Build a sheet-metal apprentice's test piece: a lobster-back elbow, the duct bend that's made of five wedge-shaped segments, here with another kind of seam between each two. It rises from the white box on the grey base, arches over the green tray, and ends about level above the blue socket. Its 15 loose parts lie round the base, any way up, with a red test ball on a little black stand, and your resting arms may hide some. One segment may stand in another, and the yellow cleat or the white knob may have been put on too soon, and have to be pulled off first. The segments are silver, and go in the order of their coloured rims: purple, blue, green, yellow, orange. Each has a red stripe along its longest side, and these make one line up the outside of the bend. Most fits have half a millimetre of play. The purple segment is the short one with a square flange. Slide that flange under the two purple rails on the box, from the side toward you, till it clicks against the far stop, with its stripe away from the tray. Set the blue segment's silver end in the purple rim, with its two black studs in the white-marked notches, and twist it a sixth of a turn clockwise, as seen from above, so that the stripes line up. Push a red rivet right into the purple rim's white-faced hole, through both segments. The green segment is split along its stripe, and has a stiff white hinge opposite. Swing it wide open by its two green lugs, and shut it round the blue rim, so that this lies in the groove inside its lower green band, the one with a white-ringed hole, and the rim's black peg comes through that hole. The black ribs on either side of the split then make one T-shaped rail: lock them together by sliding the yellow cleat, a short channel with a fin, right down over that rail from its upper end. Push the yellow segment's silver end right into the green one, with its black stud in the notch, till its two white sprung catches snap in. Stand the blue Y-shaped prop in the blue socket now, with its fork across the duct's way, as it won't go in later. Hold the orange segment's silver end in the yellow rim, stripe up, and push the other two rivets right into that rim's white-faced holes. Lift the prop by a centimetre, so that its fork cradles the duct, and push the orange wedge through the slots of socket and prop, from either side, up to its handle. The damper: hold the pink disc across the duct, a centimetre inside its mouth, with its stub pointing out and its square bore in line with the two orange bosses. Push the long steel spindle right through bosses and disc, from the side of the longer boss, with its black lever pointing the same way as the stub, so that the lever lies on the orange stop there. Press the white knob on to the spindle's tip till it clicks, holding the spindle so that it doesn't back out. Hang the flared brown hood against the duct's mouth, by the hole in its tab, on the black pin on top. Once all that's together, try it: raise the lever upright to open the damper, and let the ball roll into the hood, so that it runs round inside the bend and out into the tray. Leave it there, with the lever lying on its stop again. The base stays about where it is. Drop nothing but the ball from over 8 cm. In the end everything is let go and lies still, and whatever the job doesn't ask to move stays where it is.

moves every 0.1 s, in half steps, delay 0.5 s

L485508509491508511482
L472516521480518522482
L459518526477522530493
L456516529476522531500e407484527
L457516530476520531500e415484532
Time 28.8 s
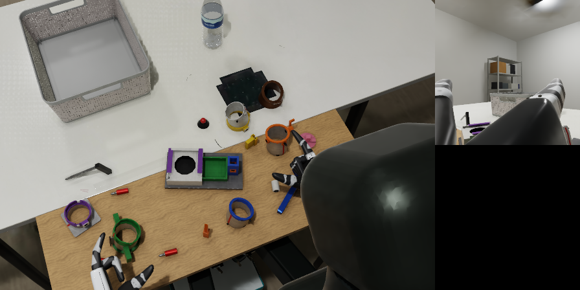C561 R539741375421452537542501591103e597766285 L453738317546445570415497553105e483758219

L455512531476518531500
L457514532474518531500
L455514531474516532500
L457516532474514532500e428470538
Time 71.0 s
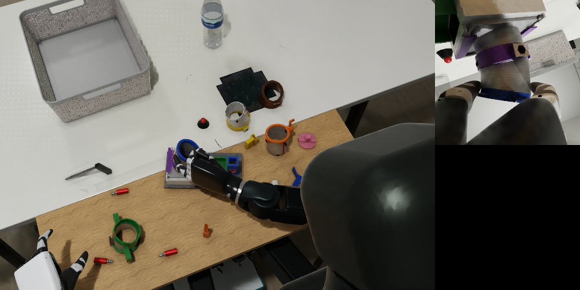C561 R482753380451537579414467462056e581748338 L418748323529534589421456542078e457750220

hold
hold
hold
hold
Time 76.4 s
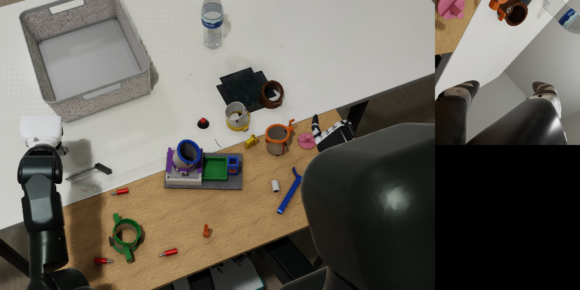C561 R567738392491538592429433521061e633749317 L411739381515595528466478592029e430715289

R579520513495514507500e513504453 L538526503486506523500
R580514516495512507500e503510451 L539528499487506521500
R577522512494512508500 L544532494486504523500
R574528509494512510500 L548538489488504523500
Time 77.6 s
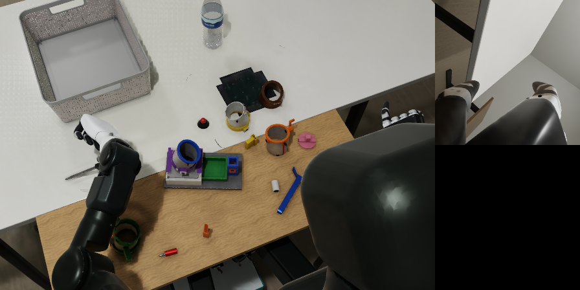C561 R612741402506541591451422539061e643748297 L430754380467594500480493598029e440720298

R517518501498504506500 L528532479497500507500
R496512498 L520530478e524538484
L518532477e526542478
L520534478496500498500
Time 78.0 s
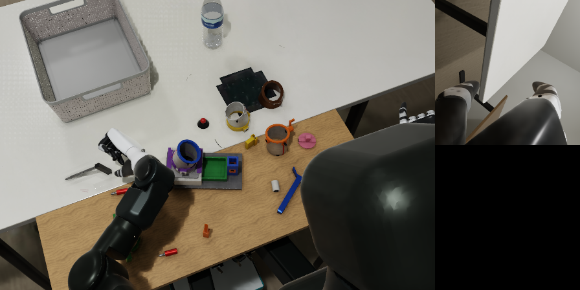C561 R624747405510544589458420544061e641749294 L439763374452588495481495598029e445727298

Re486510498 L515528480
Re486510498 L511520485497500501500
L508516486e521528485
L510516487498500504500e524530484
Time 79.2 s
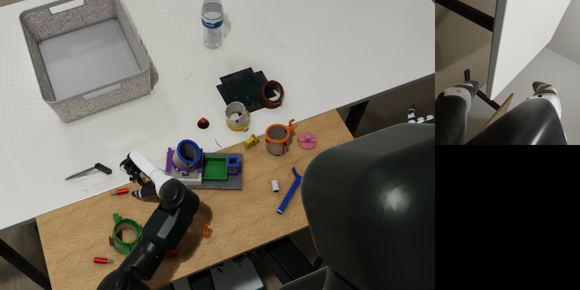C561 R627750404510546588461420546061e637752293 L446772366447585494482495598029e454740292

hold
hold
hold
hold
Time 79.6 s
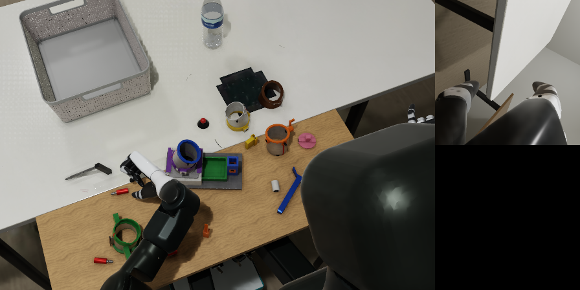C561 R627750404510546588461420546061e637752293 L446773366447584494481496598029e455741291

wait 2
L496502500
L489506500
L486508498
L484510496
L483510495e510512491
L486506497e515516491
L490512494
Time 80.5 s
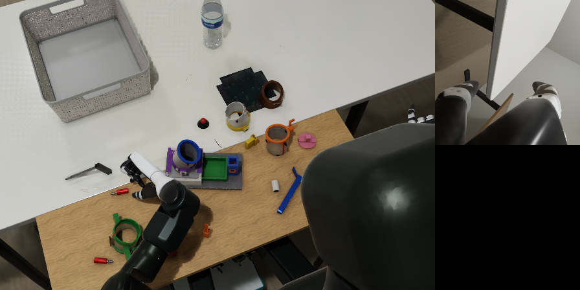C561 R627750404510546588461420546061e637752293 L447773366447585495482495598028e455741291

L493512497
L493510497
L488508497498498499500
L486508497e511510494
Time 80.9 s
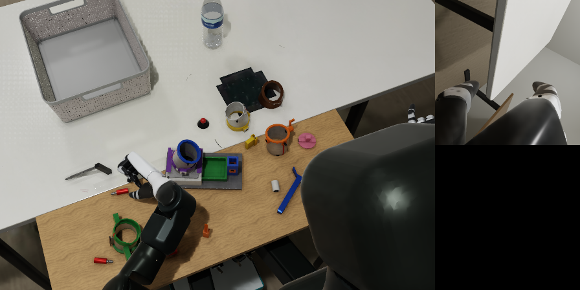C561 R627750404510546588461420546061e637752293 L444774366446584495482495598028e455742290

L488506497e514512493
L498514495
L505518498
L503518499
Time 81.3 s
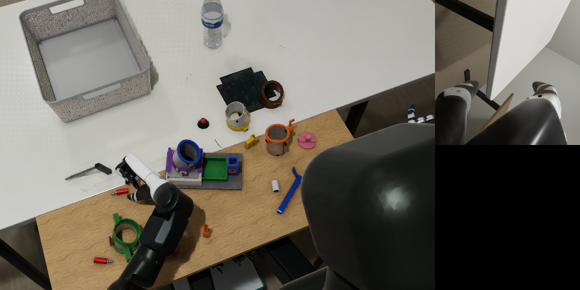C561 R627750404510546588461420546061e637752293 L443775366447585494482496598028e456743288

L500516500
L500516500e519512497
L500516500e523514496
L504516495
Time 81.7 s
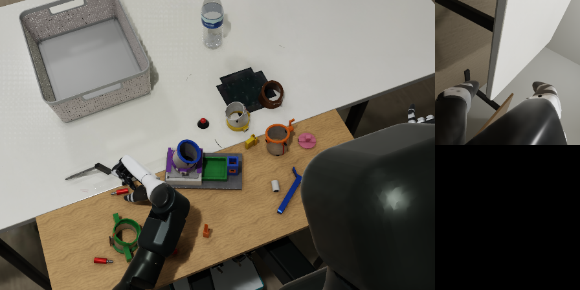C561 R627750404510546588461420546061e637752293 L441777365447585494482496598028e457745287

L500500500500500500500
hold
hold
hold
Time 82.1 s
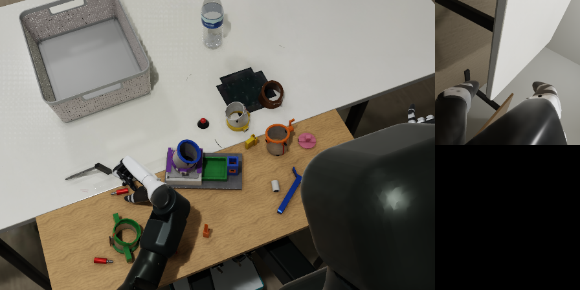C561 R627750404510546588461420546061e637752293 L441778366446584494482495598028e459746287

L503500497498498499500
L507498494495498496500
L507500494
L505500498
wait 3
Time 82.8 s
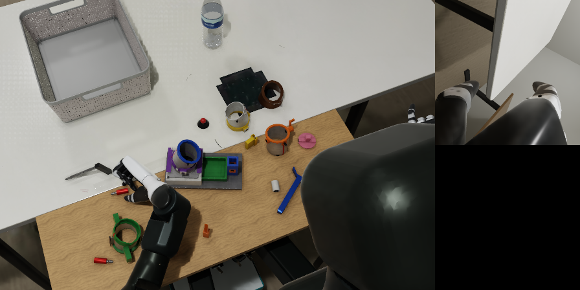C561 R627750404510546588461420546061e637752293 L441778366446584494481495598028e460747287

L500500500500498500474
L500500500500500500474
L500498500500500500494
L500500500500500500494
L500500500500500500494
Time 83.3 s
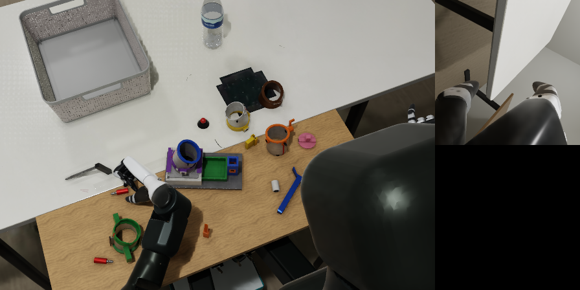C561 R627750404510546588461420546061e637752293 L441778365447585493481497598028e460747287

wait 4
L498472499
L498446499
L487458499507510503494
L473482498513520505494
L469516487510528506494
L471534482510534508494
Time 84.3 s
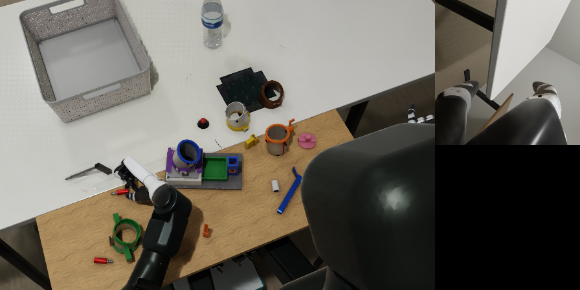C561 R627750404510546588461420546061e637752293 L442778365448585492481498598012e460747287

L481534483510536506494
L486528486510536506494
L493518491510536506494
L500514494508536506494
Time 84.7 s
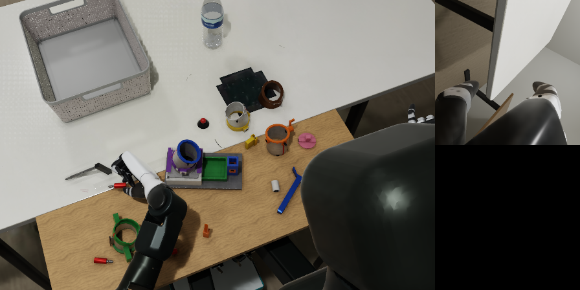C561 R627750404510546588461420546061e637752293 L440772366447584503490491599012e455746283

L507508494508536506494
L510504496508538506494e460474471
L513502495507538505494e460472475
L514498497504538506494
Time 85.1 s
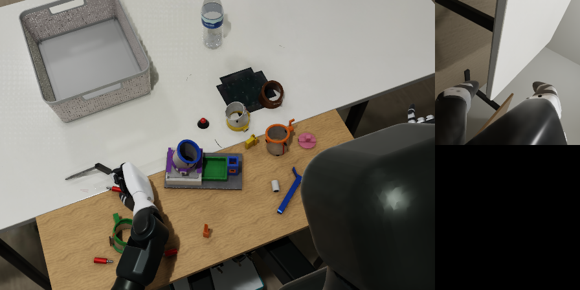C561 R627750404510546588461420546061e637752293 L439777365448581526520482596012e446745271

L520494498503538503494
L523492496503538503494
L525490497504538502494
L529488499502540501494
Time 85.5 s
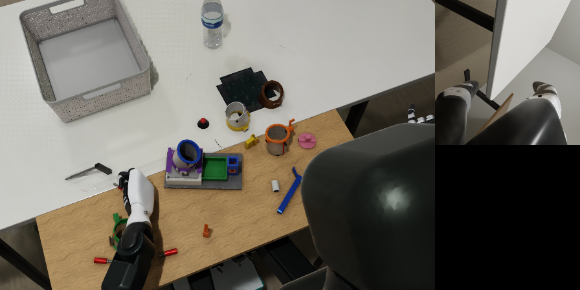C561 R627750404510546588461420546061e637752293 L443777366455578543543476587012e441743265

L534484497500540500494
L534480497500540500494
L535478495501540498494
L535480493499538497494
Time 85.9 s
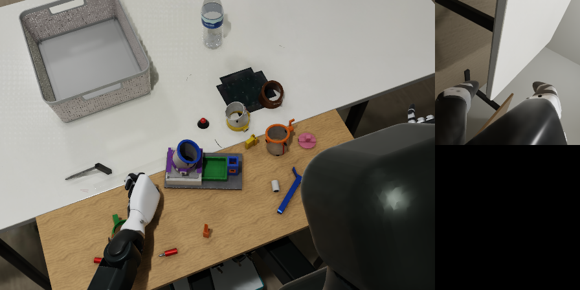C561 R627750404510546588461420546061e637752293 L449776365468576557565474571012e435738262

L536480491499538497494
L537478489497540497494
L536478487496538494494
L536476487496538494494
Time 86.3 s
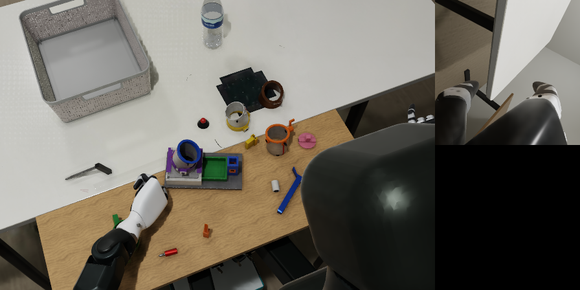C561 R627750404510546588461420546061e637752293 L457773364487576564582472550012e431733263

L535478484494536493494e487460538
L530480484494532493494e489460539
L516484492497524497494
L514484502501516498494
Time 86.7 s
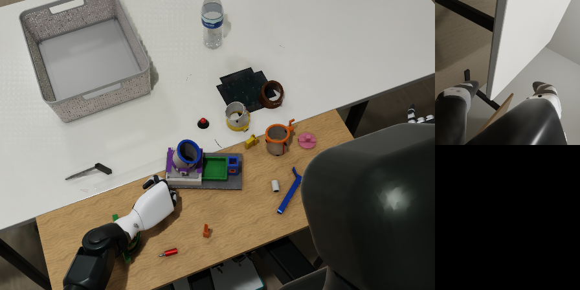C561 R627750404510546588461420546061e637752293 L465770362508577563591469526012e428727267

L517486505500510500494
L519488506498508499494
L518488503499506497494e497478523
L518488503499506497494e495476522
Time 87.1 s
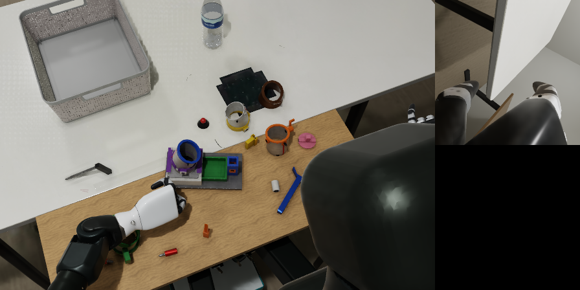C561 R627750404510546588461420546061e637752293 L473767357527579556593464506012e426722273

L514492503499508502494
L511488505500506500494
L511490505
L508496501
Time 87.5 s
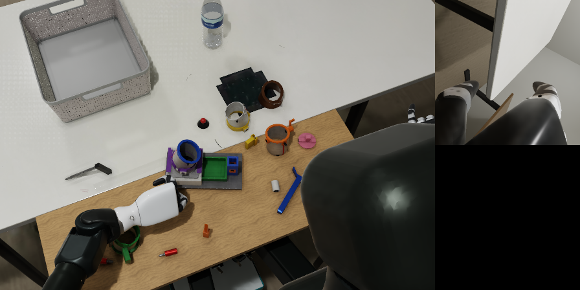C561 R627750404510546588461420546061e637752293 L475764358531579553593463501012e426719276

L504498500e499490508
Le499490508
hold
hold
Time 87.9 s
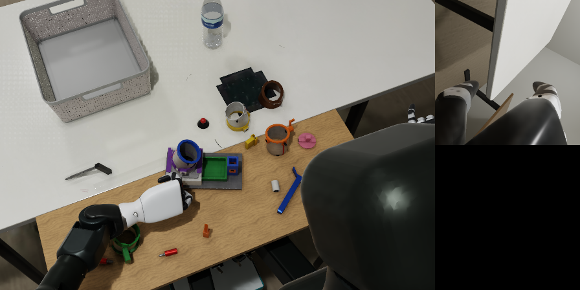C561 R627750404510546588461420546061e637752293 L477762359533579552593462497012e425717279

hold
hold
L500500506502500501494
L499500513504498500494
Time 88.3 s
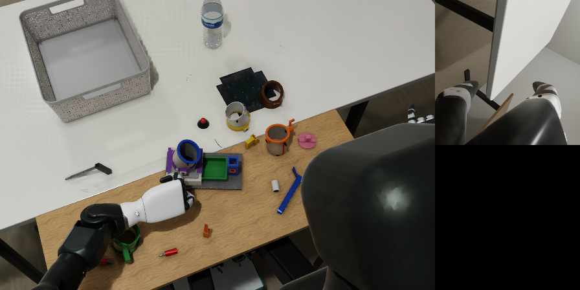C561 R627750404510546588461420546061e637752293 L479763358534579551592462497012e425716280

L498500514506498500494
L501502509
L501504503
hold
hold
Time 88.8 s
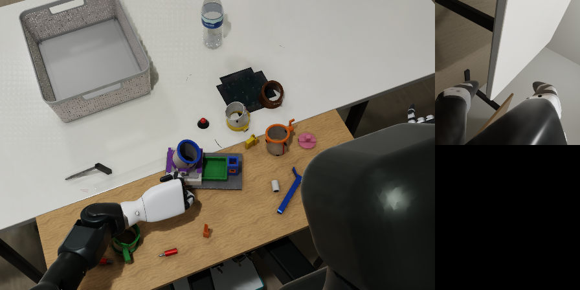C561 R627750404510546588461420546061e637752293 L478762359534578552592462497012e425716280

hold
L501502498500502500494
L503504497498504499494
L503502497
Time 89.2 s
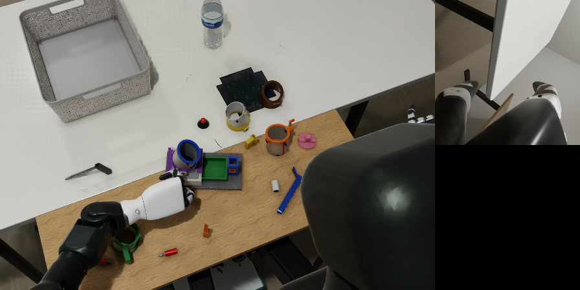C561 R627750404510546588461420546062e637752293 L478762361534577554592462497012e426716281

hold
hold
hold
hold
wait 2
